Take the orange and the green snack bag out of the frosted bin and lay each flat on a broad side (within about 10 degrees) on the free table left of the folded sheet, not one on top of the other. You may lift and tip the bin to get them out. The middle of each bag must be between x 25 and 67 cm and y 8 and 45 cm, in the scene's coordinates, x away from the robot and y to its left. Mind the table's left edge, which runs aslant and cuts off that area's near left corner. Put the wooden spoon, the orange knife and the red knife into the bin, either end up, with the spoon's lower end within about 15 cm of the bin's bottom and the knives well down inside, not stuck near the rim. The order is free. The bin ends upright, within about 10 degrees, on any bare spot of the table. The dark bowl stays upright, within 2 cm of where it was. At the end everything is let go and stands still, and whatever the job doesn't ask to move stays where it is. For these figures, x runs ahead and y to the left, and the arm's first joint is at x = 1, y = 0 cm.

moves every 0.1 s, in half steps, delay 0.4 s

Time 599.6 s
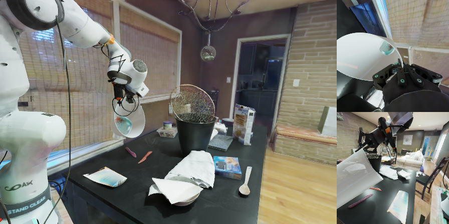C512 R433538510465554576478416550006e400459367

R457478573524504501494
R457478580524504501494
R458478584524506501494
R452480592528508503494
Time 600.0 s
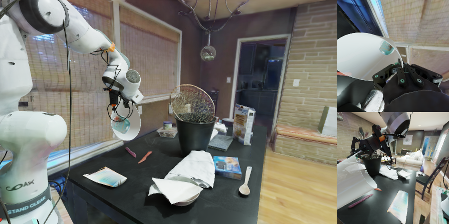C512 R426544518467548581483412545006e398460374

R459474582524506501494
R456480584525504502494
R455480587528506503494
R451482591532506504494
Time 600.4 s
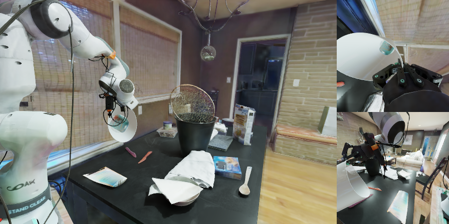C512 R420550526470541586488409539006e396461382

R454496573539504506494
R461510553545504507494
R482514515548502507494
R499512480548500507494
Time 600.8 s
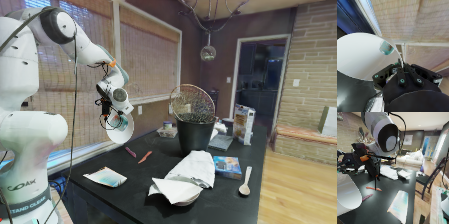C512 R414556534474535590492406534006e394465391

R511500460545498507494
R521480441549500506494e538504502
R523466431553500508494e544506502
R517472436544500505494
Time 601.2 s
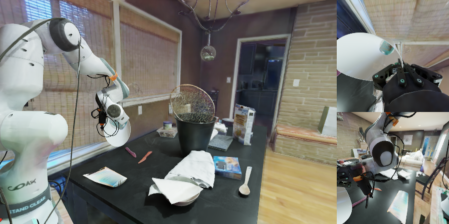C512 R408566539476521595497402521006e393469401

R518480431545500504494
R514486436542500504494
R509486448537500500494
R510490455533502501494
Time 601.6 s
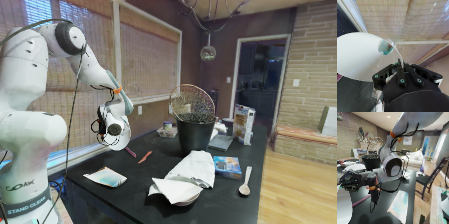C512 R411571530476502597503400503007e396472405

R508492462530502501494
R506492469526502499494
R504492473526500499494
R503492479523500499494e535526523
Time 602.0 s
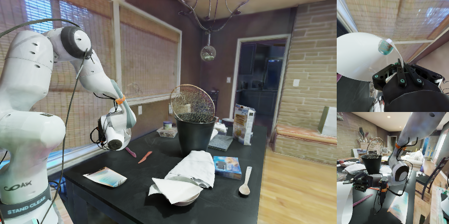C512 R413571520476485596507401487007e400474408

R501492486520500499494e534522516
R501492489517500499494
R498492488516500497494
R495492488517498496494
